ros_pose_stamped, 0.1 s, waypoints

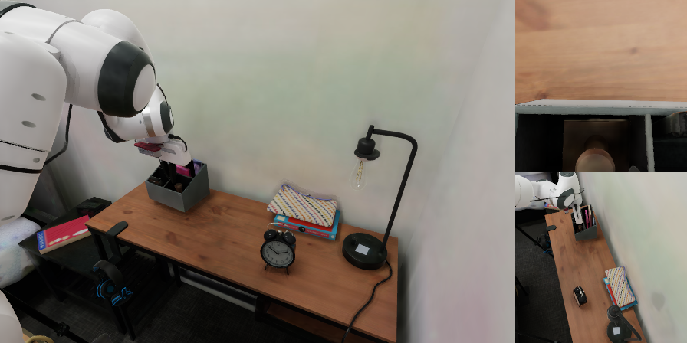R 640 214 111, 5 -2 -100, 12 99 -1, 4. Camera -27 -389 643, 80 32 -51, 37 -93 -1
pose: {position: {x: 0.6399, y: 0.2139, z: 0.1110}, orientation: {x: 0.060, y: 0.998, z: -0.008, w: 0.024}}
gripper: {position: 0.0039}

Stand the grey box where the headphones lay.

pose: {position: {x: 0.6136, y: 0.1796, z: 0.1179}, orientation: {x: 0.064, y: 0.997, z: 0.000, w: 0.041}}
gripper: {position: 0.0000}
